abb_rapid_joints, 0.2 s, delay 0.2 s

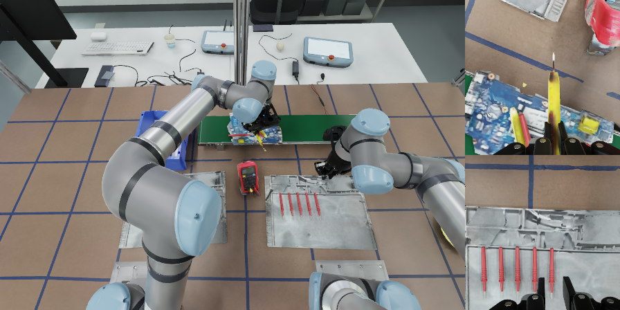R joints 82 -103 125 -113 -90 -9, 387 -287 181, 0 0 -100, 3 -100 0, 22. L joints -114 -125 -70 -76 90 133, 604 -51 148, -1 0 -100, -39 92 1, 10. Camera 48 39 930, 50 1 -87, -1 -100 -1
T_ROB_R: MoveAbsJ [82.1,-103.2,125.0,-113.1,-89.6,-9.4], vmax, fine, tool0;
T_ROB_R: g_MoveTo 21.6;
T_ROB_L: MoveAbsJ [-114.4,-125.5,-69.9,-75.6,90.0,132.6], vmax, fine, tool0;
T_ROB_L: g_MoveTo 9.8;

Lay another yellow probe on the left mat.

T_ROB_R: MoveAbsJ [94.8,-83.1,105.8,-113.9,-89.7,-9.7], vmax, fine, tool0;
T_ROB_R: g_MoveTo 12.0;
T_ROB_L: MoveAbsJ [-106.4,-107.8,-91.4,-74.7,89.2,148.2], vmax, fine, tool0;
T_ROB_L: g_MoveTo 0.4;
